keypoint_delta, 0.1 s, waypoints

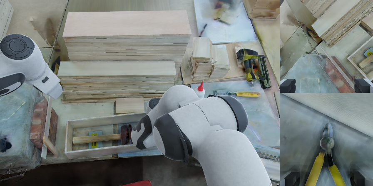R 70 1043 447, 1 100 -1, 84 0 55, 67. L -360 630 466, -26 91 32, 76 40 -52, 77. Camera 1059, 0 84 55, 100 0 0

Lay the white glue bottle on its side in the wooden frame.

R501498500502500503494500497 L501500501504501497496499500
